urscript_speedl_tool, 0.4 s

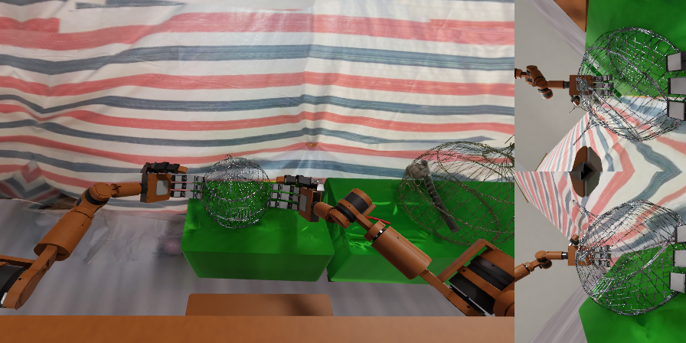R 78 660 535, -94 -35 2, 35 -93 10, 114, tips -129 -32 146, -226 -160 101, -202 -191 97, -174 -219 94. L -297 657 585, 91 -34 -25, 32 94 -11, 115, tips -132 41 141, -207 170 106, -182 198 100, -153 225 97. Base. Camera 833, 0 73 69, 100 1 0

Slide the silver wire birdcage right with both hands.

speedl(in_tool([0.019, 0.018, -0.054, 0.00, 0.00, 0.00]), a=5) # right
rq_move(1) # right
set_thumb([0.000, 0.000, 0.000]) # right
set_index([0.000, 0.000, 0.000]) # right
set_middle([0.000, 0.000, 0.000]) # right
set_ring([0.000, 0.000, 0.000]) # right
speedl(in_tool([0.003, 0.021, 0.056, 0.00, 0.00, 0.00]), a=5) # left
rq_move(14) # left
set_thumb([0.000, 0.000, 0.000]) # left
set_index([0.000, 0.000, 0.000]) # left
set_middle([0.000, 0.000, 0.000]) # left
set_ring([0.000, -0.001, -0.002]) # left
set_base([0.000, 0.000, 0.002])
